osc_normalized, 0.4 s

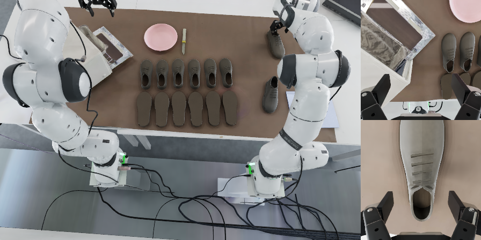R 738 -486 82, 6 1 -100, -25 97 0, 78. L 555 409 332, -8 -3 -100, 0 -100 3, 88. Camera -180 20 1085, 33 2 -94, 6 -100 0

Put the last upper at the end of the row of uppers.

[-0.004, 0.001, -0.145, 0.000, 0.000, 0.000, -0.77, 0.000, 0.000, 0.000, 0.000, 0.000, 0.000, -1.00]
